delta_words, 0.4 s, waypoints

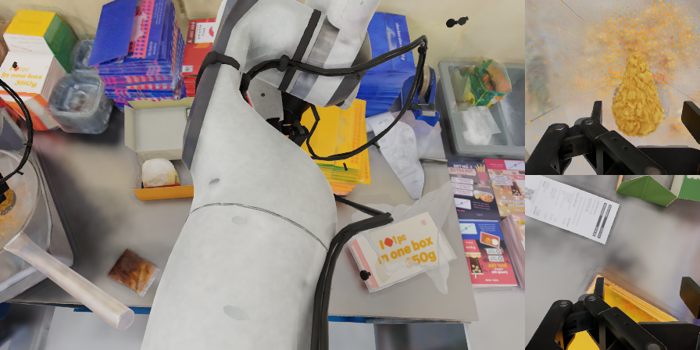R 22 584 351, -27 96 -9, -33 -1 94, 76. L -589 678 258, -17 93 -32, -91 -2 41, 78. Camera 753, 1 91 41, 100 -1 0

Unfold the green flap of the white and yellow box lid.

R left 1 up 8 away 2 tipnear 1 cw 10 tipleft 5 close 1 L left 1 down 27 away 3 tipright 2 close 1
